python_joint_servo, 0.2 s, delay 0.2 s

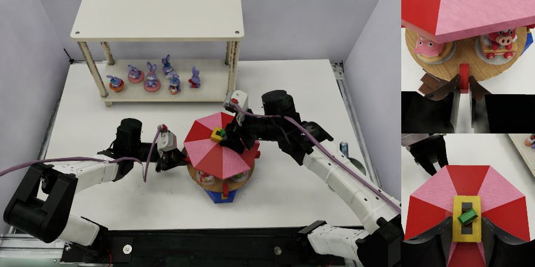R joints 31 70 62 -27 -32 -20, 257 -63 230, 34 81 -48, 92 -38 1, 36. L joints -22 82 31 21 58 26, 249 58 100, 11 -96 -27, -99 -11 0, 12. Camera -178 -6 942, 53 1 -85, 1 -100 -1
right.servo_j([0.534, 1.222, 1.079, -0.464, -0.555, -0.354])
right.gripper.move(0.036)
left.servo_j([-0.393, 1.437, 0.548, 0.358, 1.005, 0.461])
left.gripper.move(0.012)

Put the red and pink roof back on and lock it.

right.servo_j([0.412, 1.480, 1.361, -0.931, -0.958, -0.965])
right.gripper.move(0.020)
left.servo_j([-0.389, 1.438, 0.550, 0.349, 0.998, 0.468])
left.gripper.move(0.002)
